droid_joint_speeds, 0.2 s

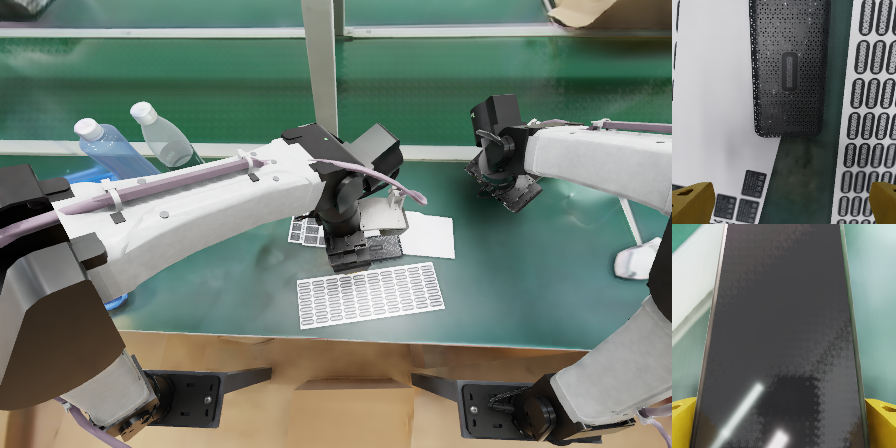R joints 8 113 69 -30 32 54, 411 -329 43, 31 -48 -82, -79 -61 6, 77. L joints -48 116 89 -57 6 31, 264 -13 79, 2 -15 -99, -98 -19 1, 79. Camera 70 -4 579, 41 3 -91, 3 -100 -2

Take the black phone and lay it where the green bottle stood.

[-0.11, 0.61, 0.90, -0.98, 0.19, 1.06, 0.62, -0.07, 0.25, 0.37, -0.25, -0.06, -0.05, 0.22]
